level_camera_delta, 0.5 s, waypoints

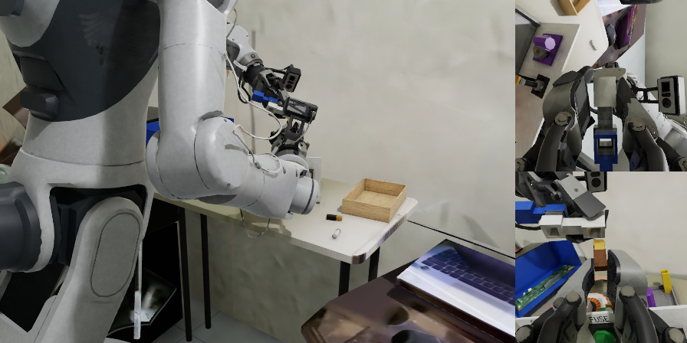R 76 251 1054, 6 -29 96, 95 31 4, 11. L 76 214 1109, 60 58 -55, 29 -80 -53, 19. Camera 445, 0 32 95, 100 0 0

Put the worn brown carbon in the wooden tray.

R544515478461503495489 L500500500500500500481
